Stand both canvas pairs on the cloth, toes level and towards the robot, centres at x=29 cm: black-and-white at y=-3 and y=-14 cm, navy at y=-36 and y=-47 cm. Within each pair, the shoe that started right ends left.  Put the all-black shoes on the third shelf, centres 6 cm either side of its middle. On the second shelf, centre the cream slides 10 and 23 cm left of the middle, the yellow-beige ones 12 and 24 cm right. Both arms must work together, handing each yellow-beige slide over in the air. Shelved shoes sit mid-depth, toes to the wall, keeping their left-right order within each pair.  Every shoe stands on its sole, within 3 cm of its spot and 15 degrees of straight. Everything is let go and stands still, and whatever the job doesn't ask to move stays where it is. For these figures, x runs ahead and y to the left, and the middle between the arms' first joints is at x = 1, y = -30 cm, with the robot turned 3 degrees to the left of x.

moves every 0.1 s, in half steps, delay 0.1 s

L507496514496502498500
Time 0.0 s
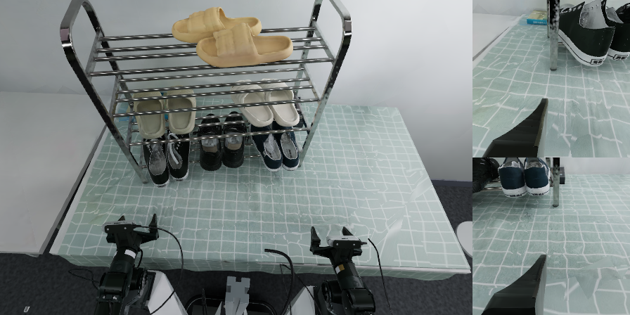C555 R585696320501538592600500499096 L434695329494540592600499507095

L512492527494504496500
L522486555492506495500
L527482574493508492500
L522480559498506494500
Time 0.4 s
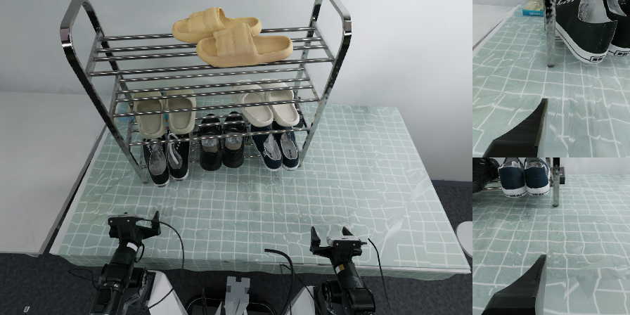C555 R585696320501538592600500499096 L436696335497548588600499504095

L526492560501508492500
L531508566499508490500
L529508564501508490500
L539508563503510488500
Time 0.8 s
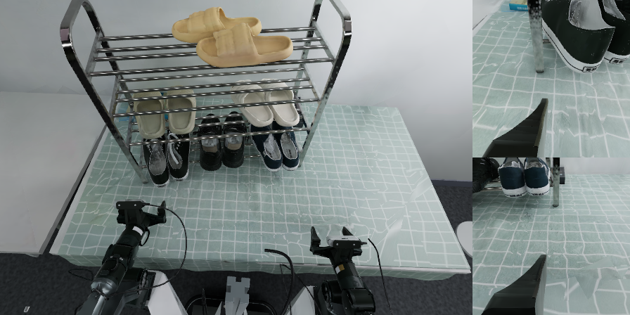C555 R585696320501538592600500499096 L440697344503551586600495500095

L549516563503512488500
L548518553503510490500
L553512538508506493500
L558508526508504493500
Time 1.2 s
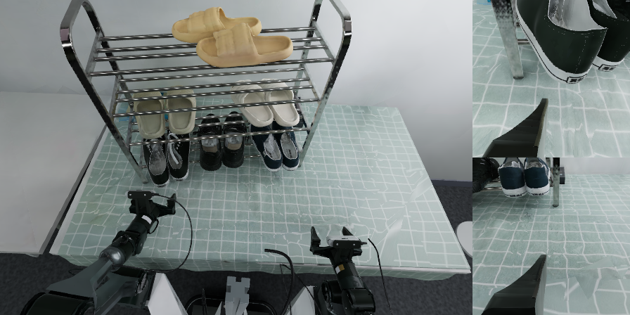C555 R585696320501538592600500499096 L449702352512551585599488493095

L564502521510500497495
L566494519510498499495
L566482525512494503500
L566472529514490505500
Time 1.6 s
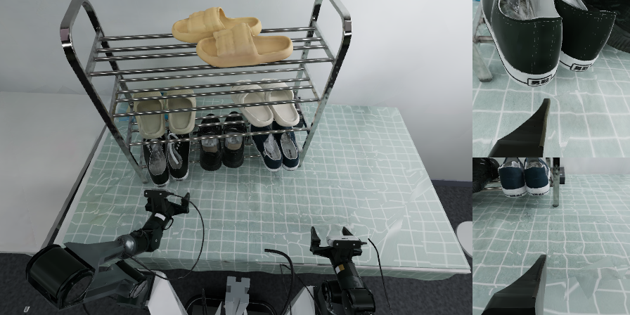C555 R585696320501538592600500499096 L461703354514549586599487491091

L562470530514490505500
L560468532513488507500
L561464536513488509500
L563462538513488511500
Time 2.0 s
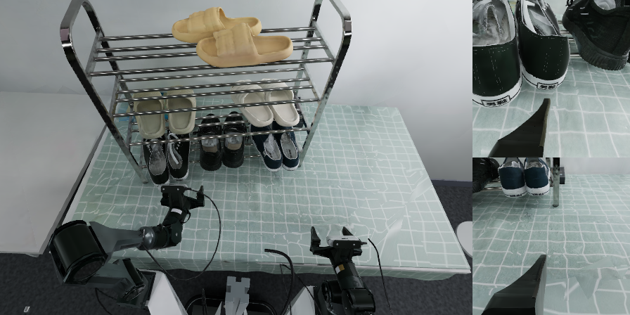C555 R585696320501538592600500499096 L473697360509543590599490495091

L544472529511492509500
L536474531509492511500
L533474536509492511500
L533472538509492511500
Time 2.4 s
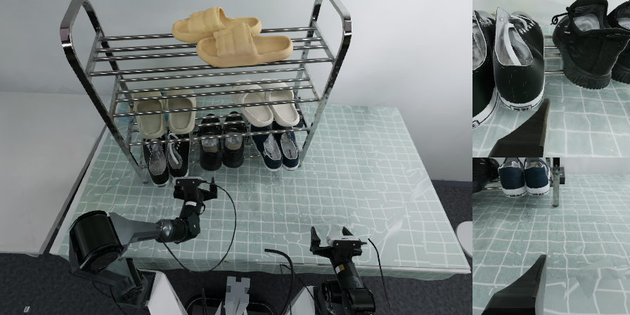C555 R585696320501538592600500499096 L482693365504539592600494499091

L527476534509492509500
L520482527507494508500
L516486523506494506500
L511488519504496506500
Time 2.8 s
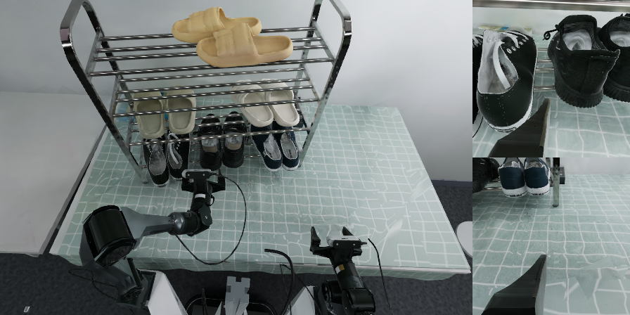C555 R585696320501538592600500499096 L486689370500535594600497501091

L507490518504496506500
L505490516504496506500
L505492516504496506500
L503490516504496504500
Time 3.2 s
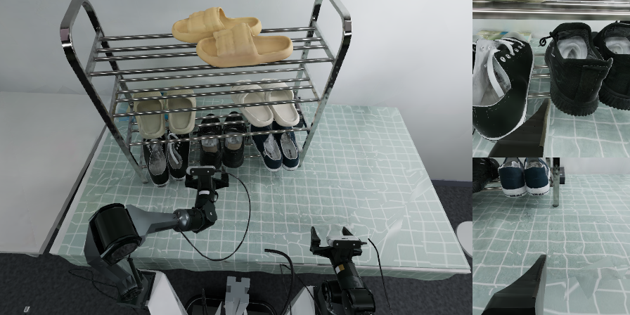C555 R585696320501538592600500499096 L488688373498534594600499502091

L503490516504496504500
L501494512502496504500
L497498508502496504500
L492500505
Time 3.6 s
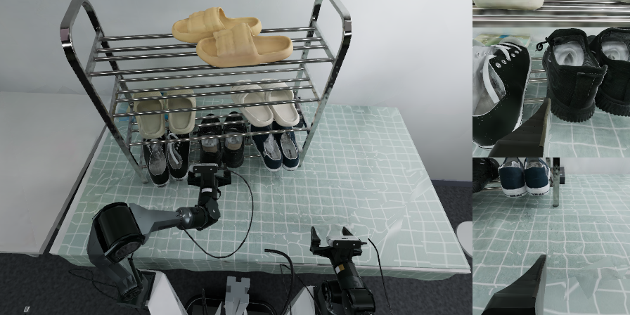C555 R585696320501538592600500499096 L490687374498533594600500502091

L492500505
L492500505
L494500504
L494500504
L494498504
L494498504
L494498504
L494498504
L494498504
L494498502
L496500502
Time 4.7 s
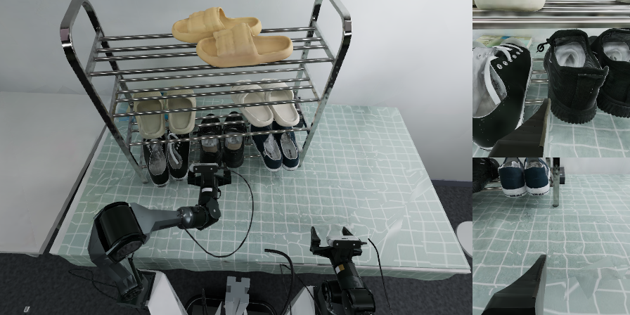C555 R585696320501538592600500499096 L489687375497532595600500503091

hold
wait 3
L495506518
L491512539
L494516553
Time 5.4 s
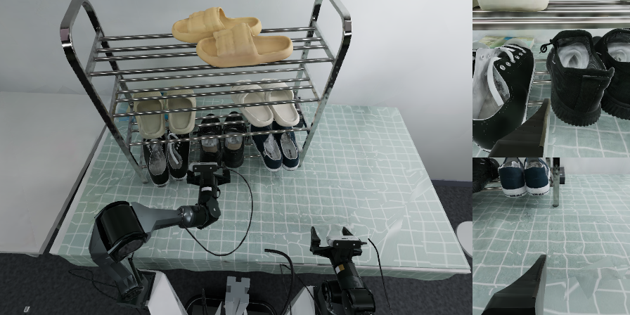C555 R585696320501538592600500499096 L487687377494532595600502506091

L504520558
L510522557
L510524557
L508522556
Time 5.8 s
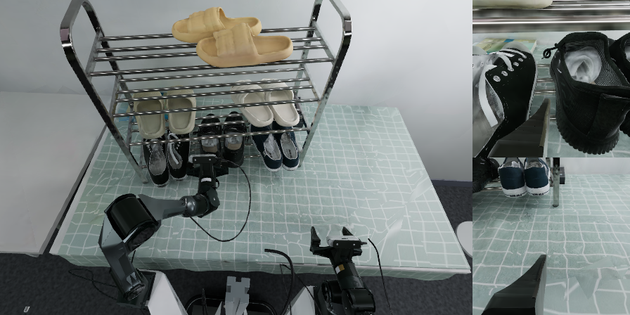C555 R585696320501538592600500499096 L486691388494531595600502506091

L508522554
L508516533
L507510516
L506506504498502498460
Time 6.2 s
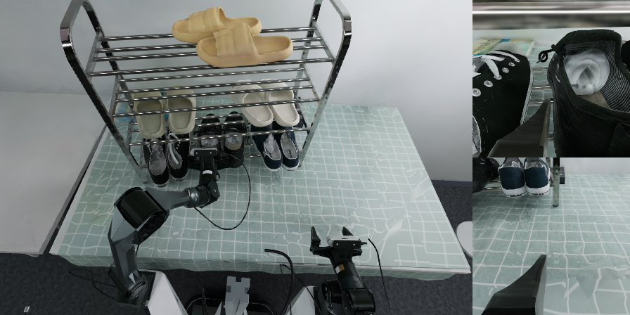C555 R585696320501538592600500499096 L486693394494532595600502505091

L508504499498502498460
L504504500498500498460
L502504500498500498460
L502504500498500498460
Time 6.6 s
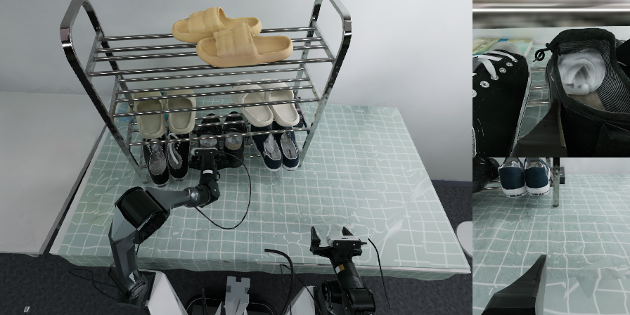C555 R585696320501538592600500499096 L487693394495532595600502505073

L502504500498502498460
L504502478
L505502454
L502502440
L503502436
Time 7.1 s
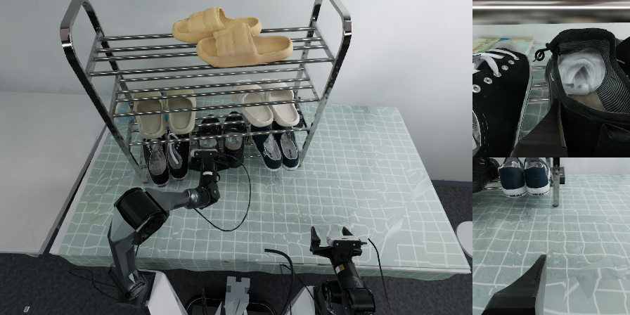C555 R585696320501538592600500499096 L486693390494532595600502505072

L506500441
L507498451
L505498462
L506498468
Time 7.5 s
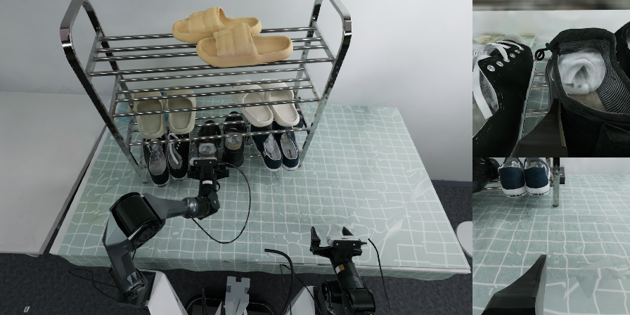C555 R585696320501538592600500499096 L487693383494532595600502505072

L506496470
L506496471
L504496472
L504496472
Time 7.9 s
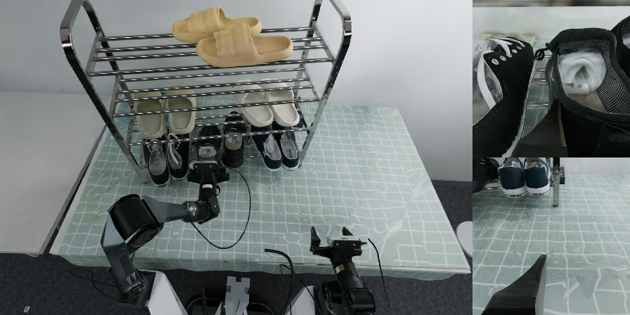C555 R585696320501538592600500499096 L487693380494532594600502505072

L504494474
L505494480
L503494486
L503494490
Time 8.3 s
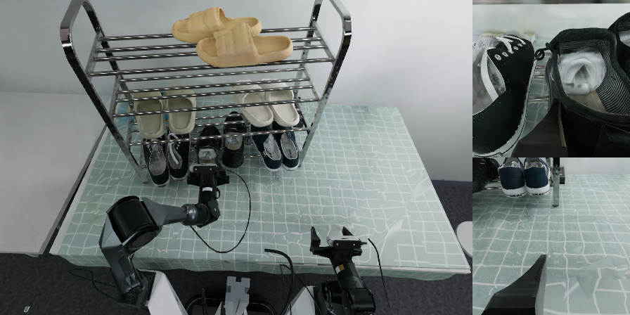C555 R585696320501538592600500499096 L487693378494533594600502505072

L503494490
L503494492
L503494492
L503494490
L503494490
L503494492
L503494492
L503494492
L503494492
L503494492
L503494492
L502494496
L502496498
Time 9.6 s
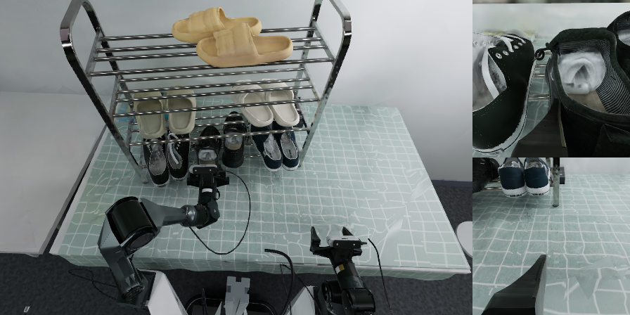C555 R585696320501538592600500499096 L487693377495533594600502505072

L502494500
L502494500
L502496500
L502494500
L502496500
L502496500
L502494500
L502494500
L502496500
L494482476502504498490
L486468451504508498490
L483462431504512498490
L483456427506514496490
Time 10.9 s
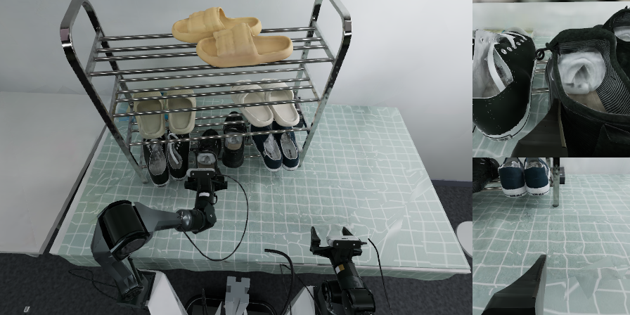C555 R585696320501538592600500499096 L485692369499535594600501500072

L483452427506514496490
L486460451506508498490
L484468451506510498490
L482472441504514498490
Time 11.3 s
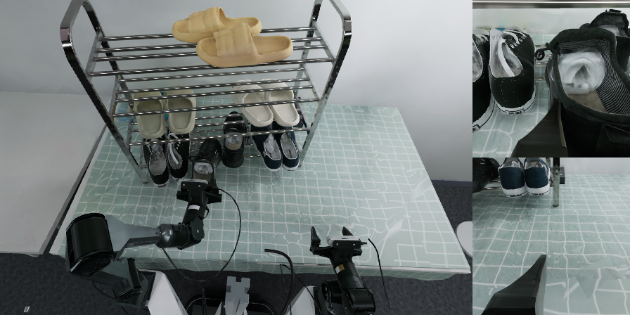C555 R585696320501538592600500499096 L484688358508536593600499492072

L477472427504518496490
L482476449504512498490
L480488451502514498490
L478500443498518498490
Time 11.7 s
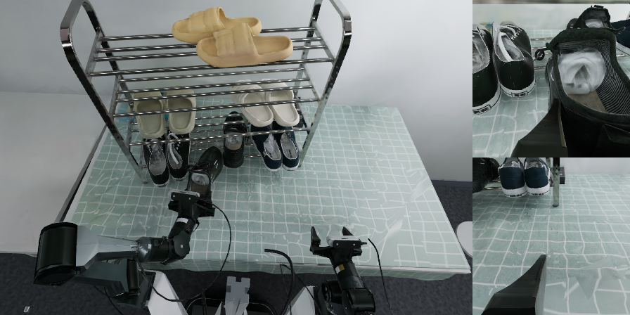C555 R585696320501538592600500499096 L481687346518538591598496482072

L477508433496524498490
L487526437492530499490
L500538442488536499490
L533528456490542497490
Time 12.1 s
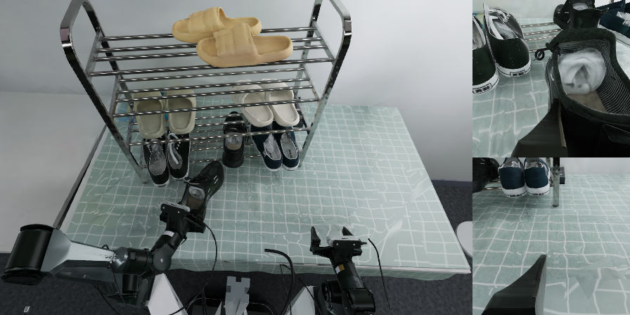C555 R585696320501538592600500499096 L477693335533544584594494467072

L564512465492548495490
L583468488501550492490
L589432508507546487490
L572392525509538489490
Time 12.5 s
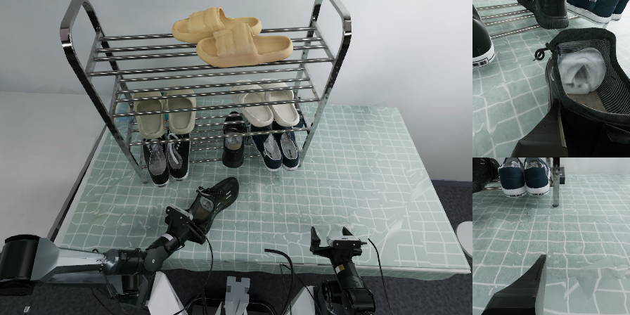C555 R585696320501538592600500499096 L487694331554547570582489444072

L555364536509530489490
L527348538510524493490
L509342537510518495490
L498342532512514497490
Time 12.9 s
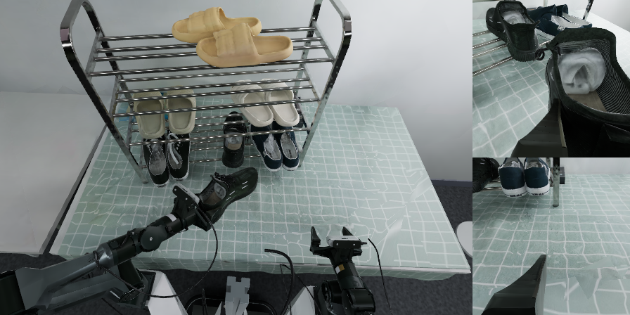C555 R585696320501538592600500499096 L493673336566543562573485433072

L492342529514508499490
L490346523514500499490
L487352519514492497490
L487366515514486495490
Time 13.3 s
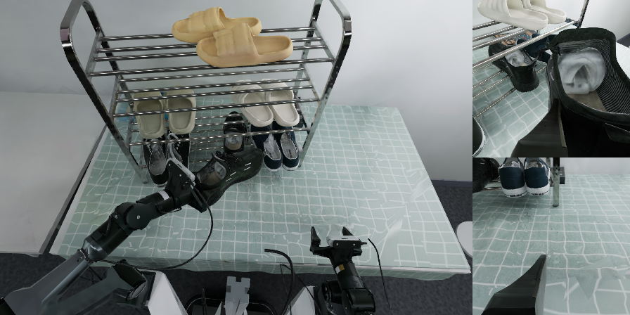C555 R585696320501538592600500499096 L493651340567541562570491430072

L489374513514484493490
L487382511515482491490
L485386511517480491490
L479392516517476491490
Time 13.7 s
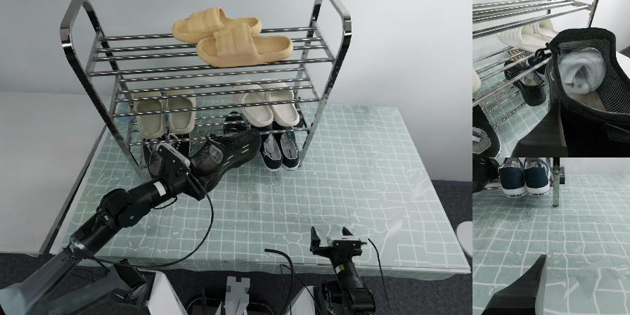C555 R585696320501538592600500499096 L491635341562537569576494435072

L473394520519474491490
L460406529520466493490
L450414534520460495490
L438430537516454495490
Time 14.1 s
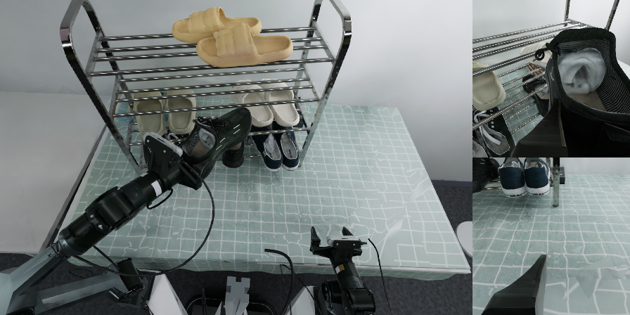C555 R585696320501538592600500499096 L485623343550530581585498448072

L430442537516450497490
L443454546514450497490
L462462557512450497490
L491466571512456497490
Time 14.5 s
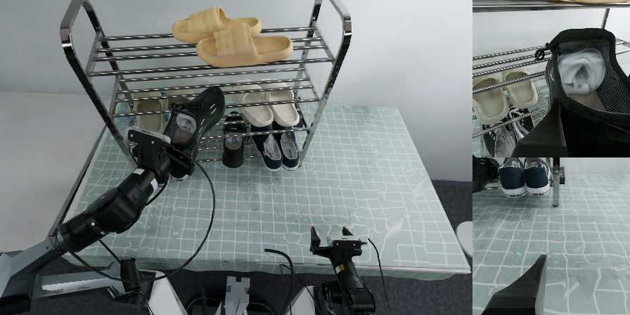C555 R585696320501538592600500499096 L476617350527526593596499473072

L516476581510462499490
L521480575508470499490
L523486571504470500490
L517486569502468498490
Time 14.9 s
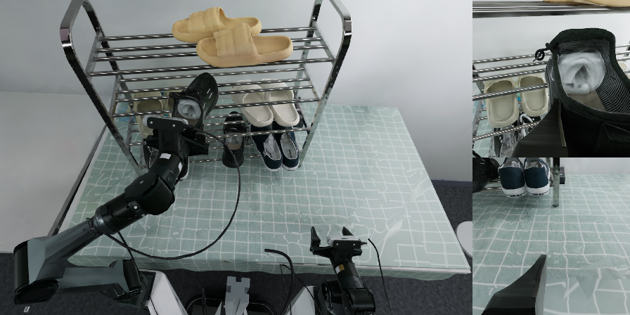C555 R585696320501538592600500499096 L481618361510526596599501489072

L515488571500466498490
L515492573498468500490
L511494573498470500490
L507496576498472500490
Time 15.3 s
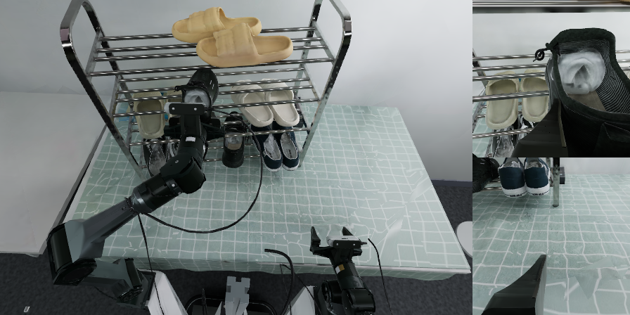C555 R585696320501538592600500499096 L486620373495530595600501505072

L497494574498480500490
L487492571500486500490
L484488551502492500490
L485488545
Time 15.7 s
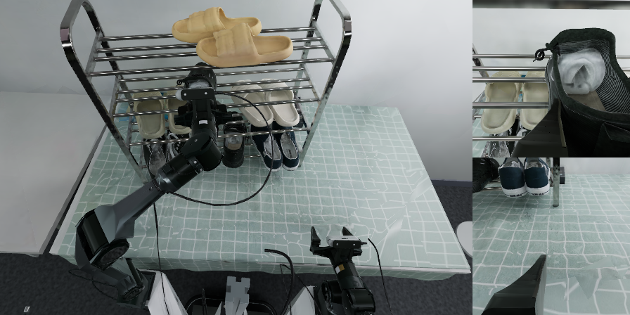C555 R585696320501538592600500499096 L486621384487533593599501513072

L489490541
L491490541
L493492539
L494492530
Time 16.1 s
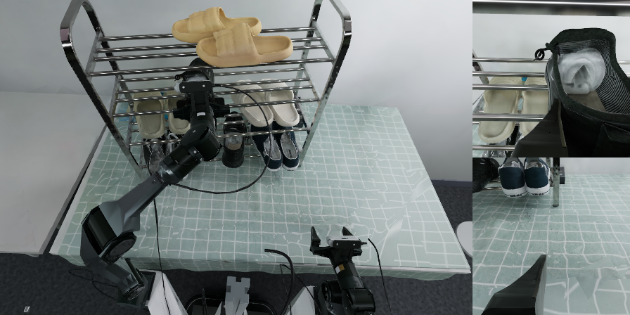C555 R585696320501538592600500499096 L485621389487533593599501514072

L496496526
L496500522502500502490
L496506522
L496510524
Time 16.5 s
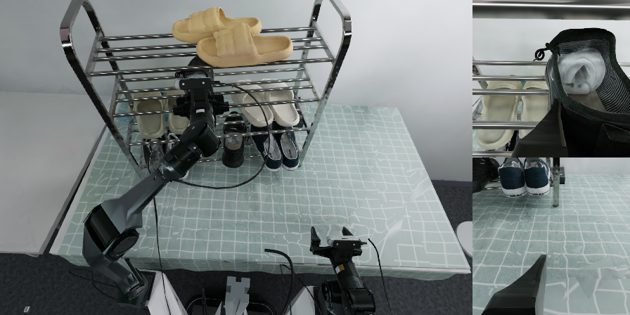C555 R585696320501538592600500499096 L485621391487533594599501513072

L496510522
L497510518
L497510516
L497510516
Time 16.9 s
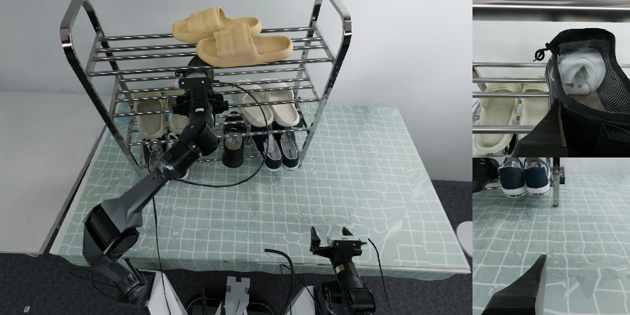C555 R585696320501538592600500499096 L485621391488532594599501513072

L497510516
L497510516
L497510514
L497510514
L497510512
L499510512
L499510512
L499510512
L499510512
L499510510
L499510510
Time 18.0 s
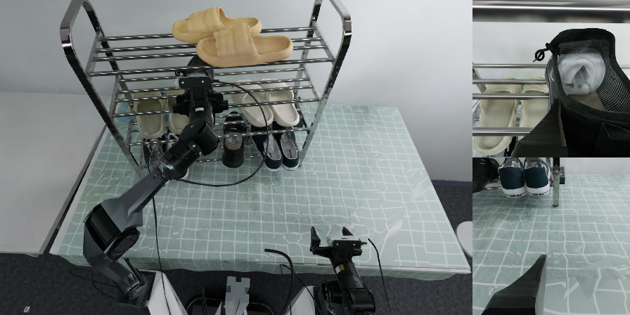C555 R585696320501538592600500499096 L485621392487531594599502513072

L499508508
L498508506
L498508506
L498508506
L498508506
L498508506
L498508504
L498508504
L498508504
L498508502
L500508502
L500508502
L498508502
L498508502
L500508502
L500508502496498498515
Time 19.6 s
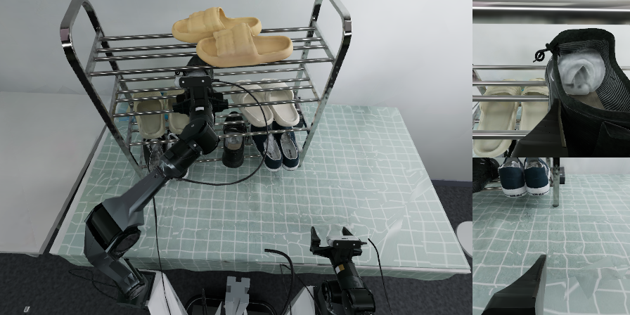C555 R585696320501538592600500499096 L484621393487531594599502513072

L498508502496498498515
L498508500496498498512
L500502494
L499492490
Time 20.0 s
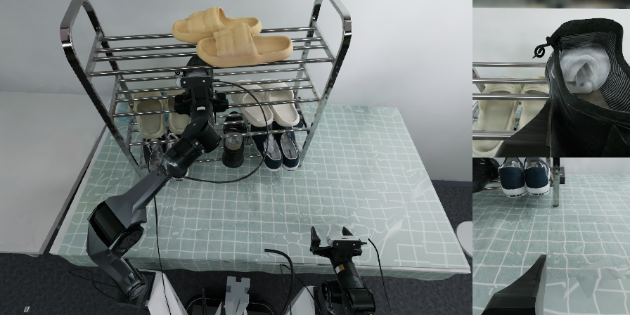C555 R585696320501538592600500499096 L484624395486533594599502514086

L499492490
L503490462500502500500
L507488435500506500500
L508486411500508500500
L503478398502508498500
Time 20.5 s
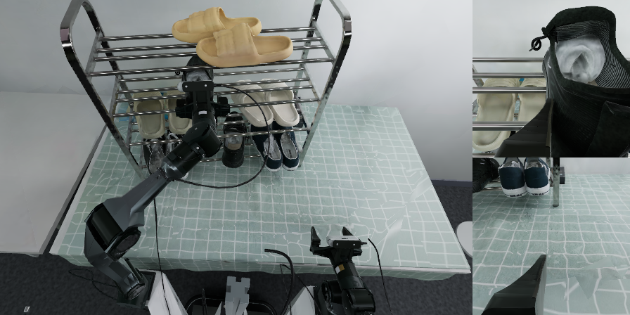C555 R585696320501538592600500499096 L487625389489533594599502511086

L496478412
L484496439496516494500
L473514460487528493500
L472528478485538491500
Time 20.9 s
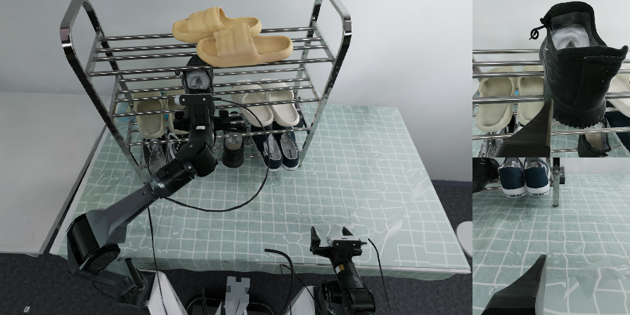C555 R585696320501538592600500499096 L486626379497536593600499503086

L477536490485544489500
L486538495489542489500
L492538495491540491500
L498538494495536490500
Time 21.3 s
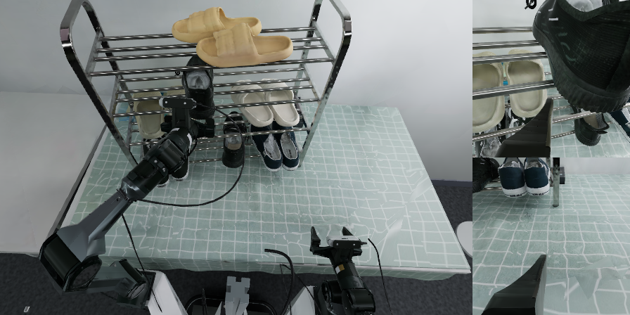C555 R585696320501538592600500499096 L481635380518545587598492484086

L500536494499534492500
L509546491505528492500
L517552491511524491500
L517538489514518493500
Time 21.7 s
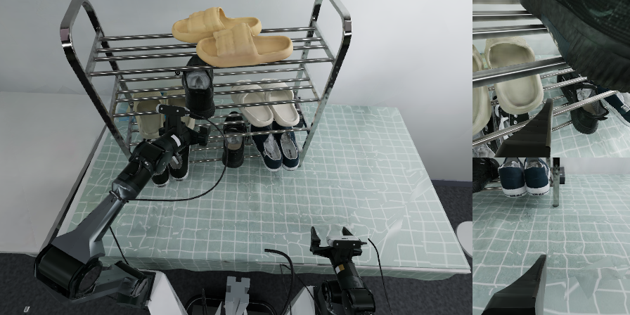C555 R585696320501538592600500499096 L481647381533546582594487470086

L521536488518512495500
L525540490522508494500
L527546490522506494500
L535552489522506494500
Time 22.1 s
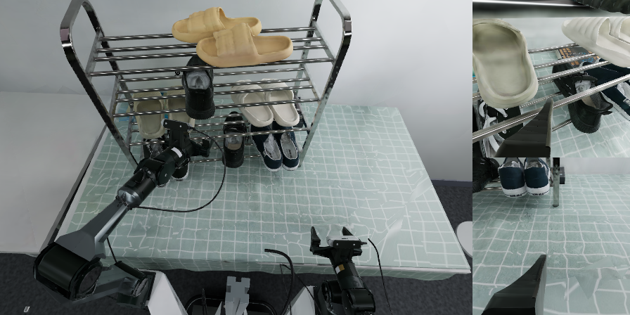C555 R585696320501538592600500499096 L483658381537539584593486466086

L538558493522506496500
L536560493520504499500
L542558493516498501500
L548556495514492503500
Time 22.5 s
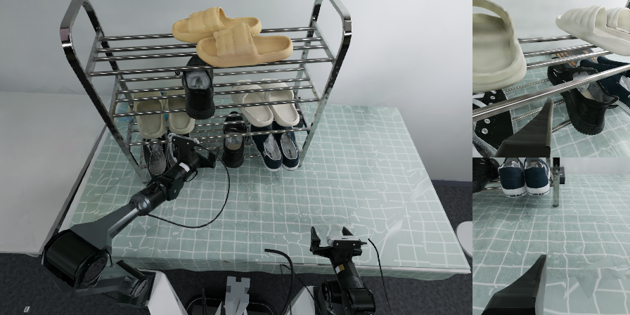C555 R585696320501538592600500499096 L488670380539531587592487463086

L538540495510492505500
L538536493507486508500
L545534491503484510500
L537524489503486510500
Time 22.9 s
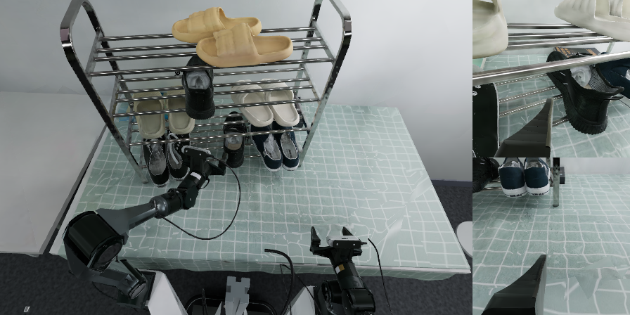C555 R585696320501538592600500499096 L495679380531530590595491470086

L535516491503486510500
L535510491503486508500
L537510489501488508500
L533508490501490508500
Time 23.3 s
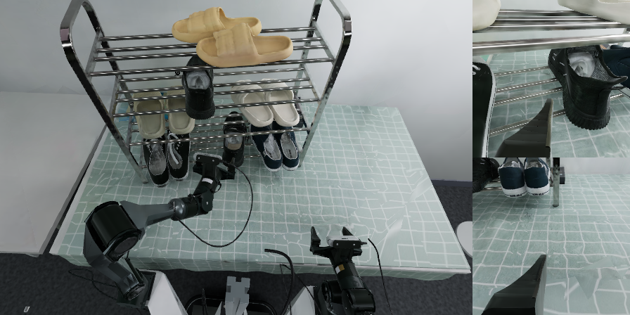C555 R585696320501538592600500499096 L500684380520531593598496480086

L527502490500492506500
L523500490500494504500
L523498490500496504500
L523500488500496504500
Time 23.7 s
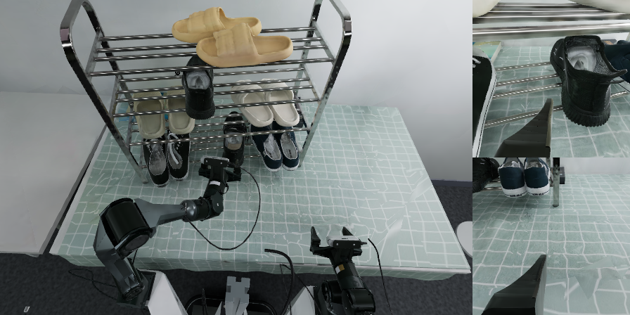C555 R585696320501538592600500499096 L502686379514532594599498486086

L525498488500496504500
L525500488
L523498488500498504500
L519494491
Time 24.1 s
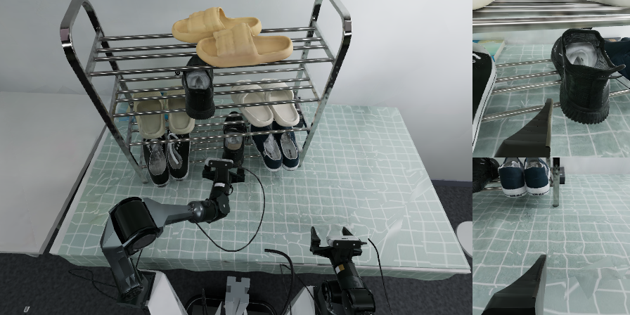C555 R585696320501538592600500499096 L504688379510532594599500490086

L515490491
L513488491
L513488491
L513490491
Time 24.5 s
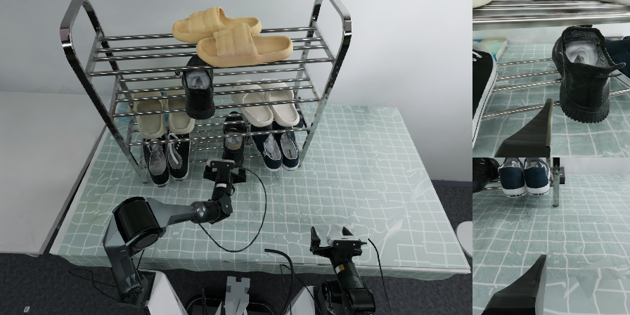C555 R585696320501538592600500499096 L504688379508533594600501491086

L513488491
L515488491
L515488491
L515488491
L513490491
L513490491
L512490493
L510490493
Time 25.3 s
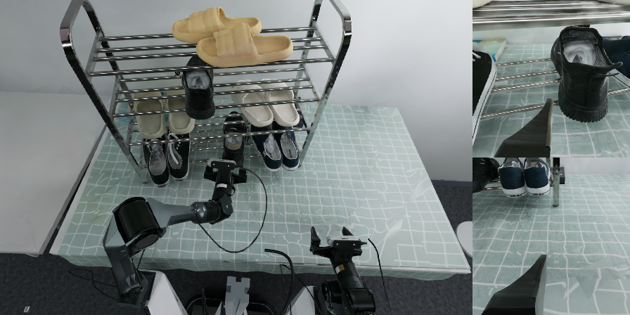C555 R585696320501538592600500499096 L505688378509533594600501490086

L510490493
L510490493
L508490495
L508490495
L506492496
L506492496
L506492496
L506492496
L506492496
L506492498
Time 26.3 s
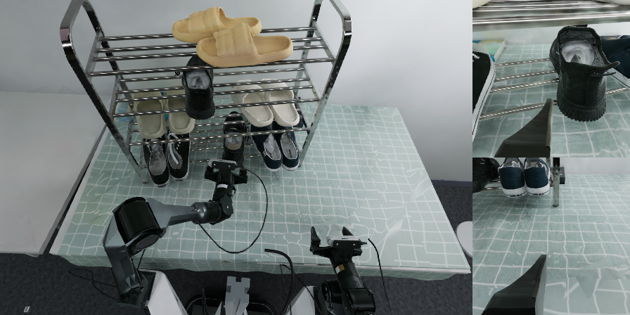C555 R585696320501538592600500499096 L506688378509533594599502489086

L502492498
L502492500
L502494500
L500494500
L500494500
L500494500
L500496500
L500496500
L500494498
L500496500
L500496500
L500496500
L500496500
L503502520
L507510540
